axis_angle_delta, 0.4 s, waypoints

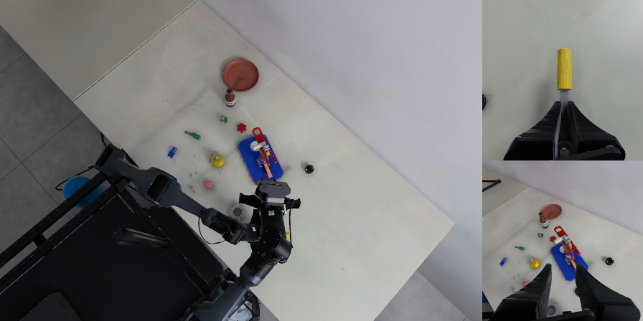R 301 -153 348, 53 60 -60, 67 -73 -14, 30. L 228 -251 47, 37 -34 -86, -69 -72 -2, 10. Camera 105 -255 1337, 18 20 -96, 73 -68 0

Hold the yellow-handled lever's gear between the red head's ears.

right rotation: 0.13 -0.90 -0.41 0.1; gripper: 3.0
left position: -0.2 0.1 0.6; rotation: -0.25 0.72 0.65 1.0; gripper: 0.0
